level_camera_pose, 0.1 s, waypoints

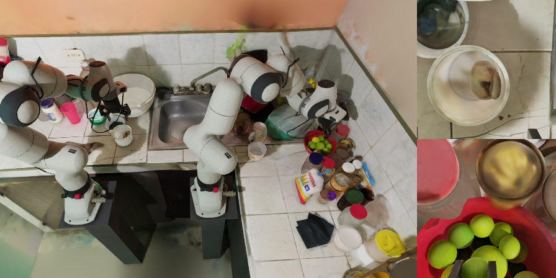R 622 1029 849, 33 94 -4, -12 0 -99, 23. L -480 999 922, 0 100 -1, 100 0 5, 88. Camera 1189, 0 78 62, 100 0 0
R655757462533594496488500401023 L380750481500600499600500505088

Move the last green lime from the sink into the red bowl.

R664765464533594496488500401000 L380750481500600499600500506088
